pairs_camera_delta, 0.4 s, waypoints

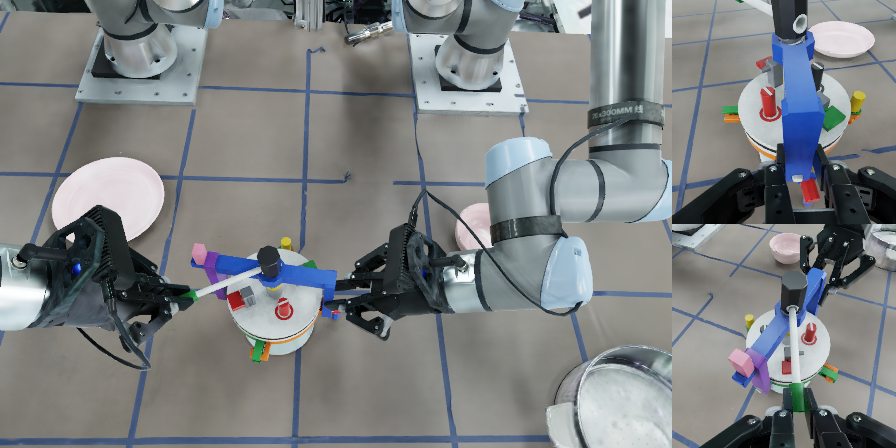R -193 91 596, 53 18 83, 41 80 -44, 13. L 0 102 693, -82 17 54, 16 -84 51, 26. Camera 801, 5 -50 -86

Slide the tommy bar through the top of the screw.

R: position x=+6 y=-2 z=+1 rotation rx=-0.3 ry=-0.5 rz=+0.7 grip=-13 | L: position x=+0 y=+0 z=+1 rotation rx=+0.2 ry=-0.1 rz=-0.2 grip=-26
